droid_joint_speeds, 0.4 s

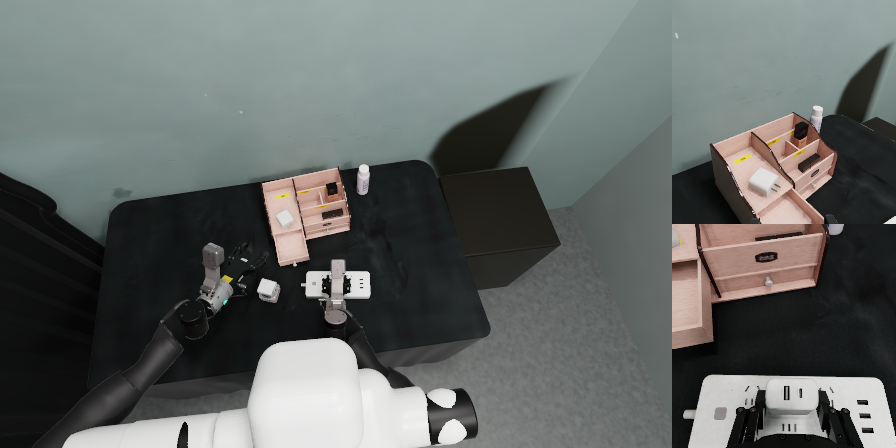R joints -4 4 -37 -111 35 39 -62, 411 -52 69, 75 -7 -66, -10 -100 0, 47. L joints -9 77 27 -130 -77 13 13, 450 172 259, 79 -49 -37, -50 -86 6, 62. Camera 24 -38 1240, 45 -2 -89, -9 -100 -2

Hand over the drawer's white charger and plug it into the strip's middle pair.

[0.02, -0.04, 0.02, -0.08, 0.03, 0.11, -0.06, 0.13, -0.07, 0.14, -0.16, 0.11, -0.64, 0.22, -0.26, 0.14]
